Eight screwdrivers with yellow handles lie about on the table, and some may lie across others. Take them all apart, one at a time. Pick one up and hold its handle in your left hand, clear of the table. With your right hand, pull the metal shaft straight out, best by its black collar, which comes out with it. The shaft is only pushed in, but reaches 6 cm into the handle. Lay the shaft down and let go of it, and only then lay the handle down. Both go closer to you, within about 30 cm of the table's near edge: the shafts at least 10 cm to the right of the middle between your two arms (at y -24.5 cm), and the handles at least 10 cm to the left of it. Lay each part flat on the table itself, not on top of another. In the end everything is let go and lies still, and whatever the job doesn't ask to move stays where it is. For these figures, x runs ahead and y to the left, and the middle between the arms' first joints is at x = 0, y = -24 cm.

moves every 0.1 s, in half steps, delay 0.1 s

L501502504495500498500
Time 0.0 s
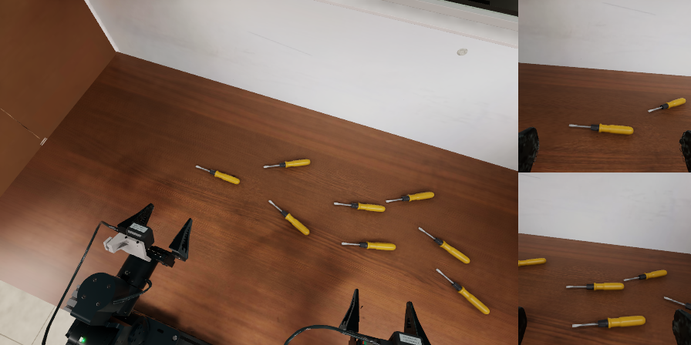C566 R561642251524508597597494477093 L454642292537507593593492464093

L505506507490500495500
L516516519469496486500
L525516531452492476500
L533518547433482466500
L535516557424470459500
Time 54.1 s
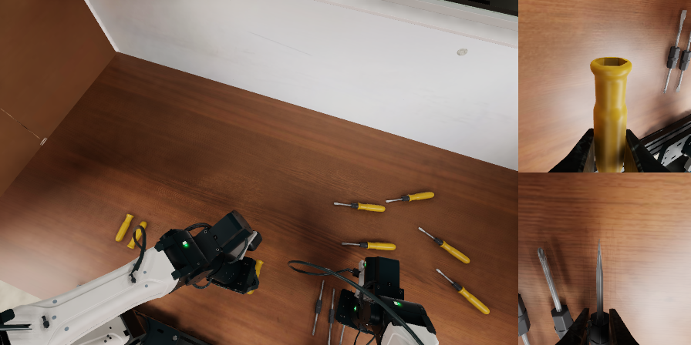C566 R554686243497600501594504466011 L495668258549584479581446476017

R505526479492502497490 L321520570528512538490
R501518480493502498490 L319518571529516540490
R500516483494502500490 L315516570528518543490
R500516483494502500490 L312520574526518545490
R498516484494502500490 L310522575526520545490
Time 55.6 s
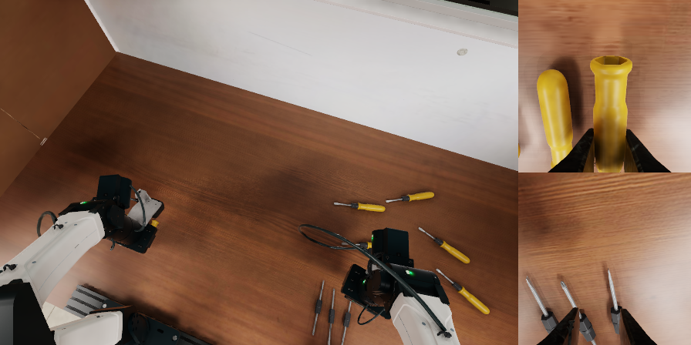C566 R559676256500600498583499444025 L427685285503600503593499463017

R553484683509620501518 L486520482491496506490
R555484683511624500518 L488520481491496506490
R554486676511622500508 L490514485493496505490
R550488672510618503500 L493508492
R541490632510598503500 L495504498
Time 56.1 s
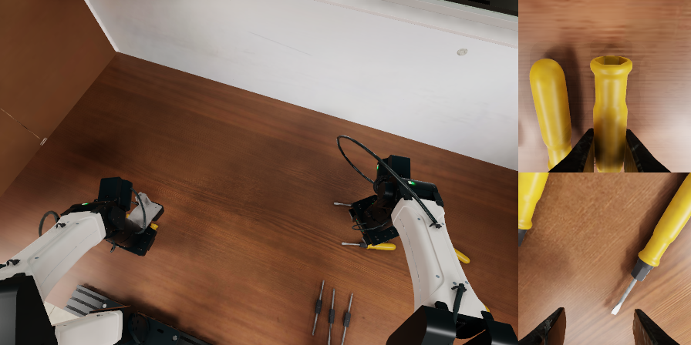C566 R568676293500600500529500404042 L426687283501600500593499463017

R534492596509578501500
R522490550507550502500
R516490530507530502500
R511490513504518500500
R512492508503510501500
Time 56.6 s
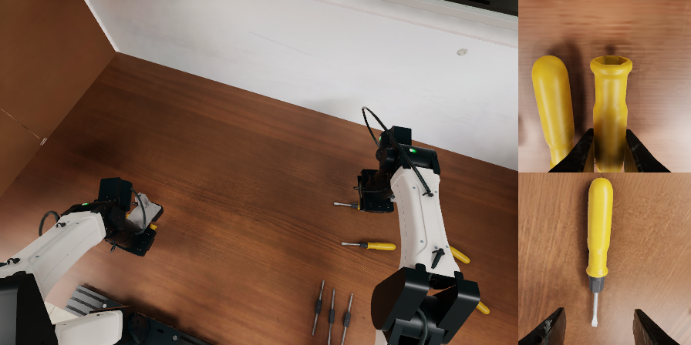C566 R571675308500600502493502400042 L425688283500600500593500463017

R511496506503508501500
R511496506503506501500
R509498505
R504498505
hold
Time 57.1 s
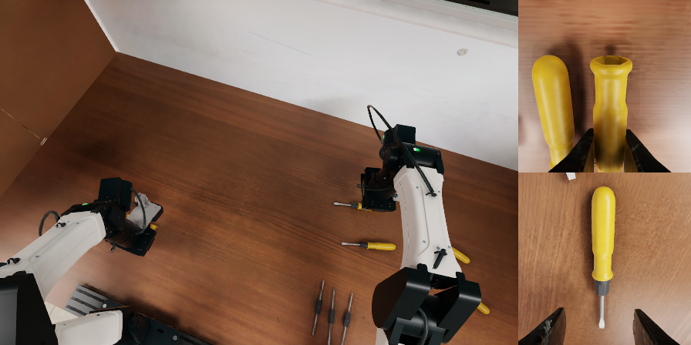C566 R573675308501600503489503401042 L425688283500600500593500464017

hold
hold
hold
R492506501 L502494499500500500514
R487510501 L500490500500500500513
R474534499 L500452500500500500510
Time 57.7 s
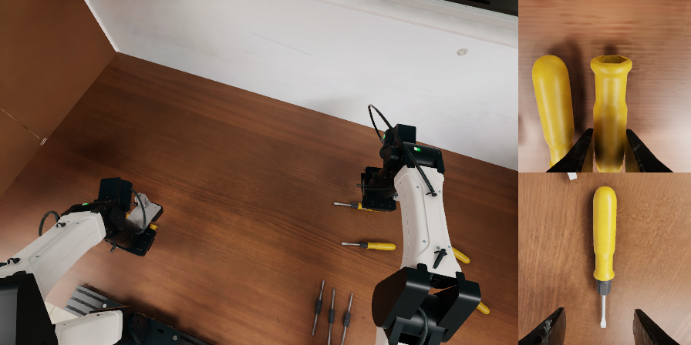C566 R573675309500600503488503401042 L425688283500600500593500464024

R465558499 L501414504
R464572490 L499390524511500500500
R468572491494500502500 L496390540518500502500
R479556489 L498426529513502501500
R485546484494500502500 L500458522511502500500
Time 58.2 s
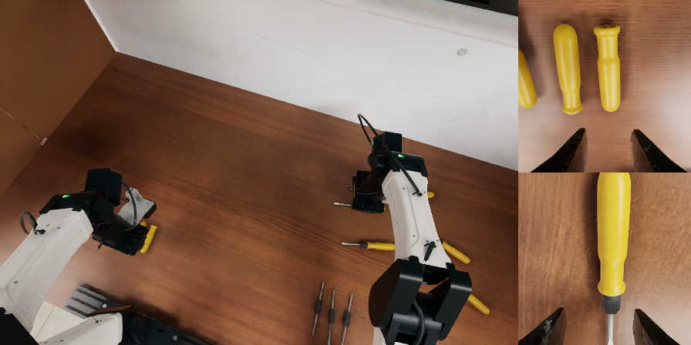C566 R570684311500600505487505401042 L425674281500600497593499464029

R485532484494498500500 L501476514508502499500
R486522486494498500500 L501478513506502500500
R487516488 L501478514506502500500
R487516488 L501478514506502500500
R487516488 L501482514508502499500
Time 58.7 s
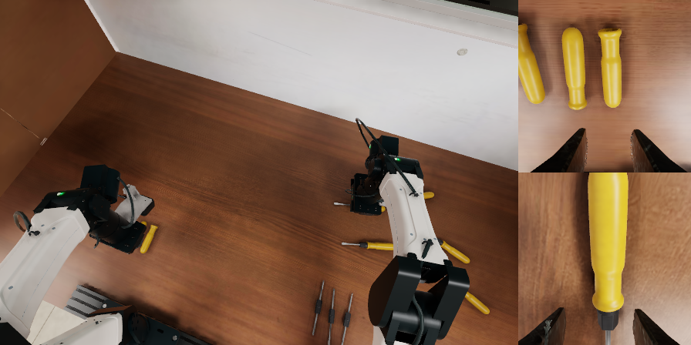C566 R570687310500600505486505401042 L425671282500600498593499464029

R487516488 L501490508
R487514490 L501496504
R491508495
R497504497
hold
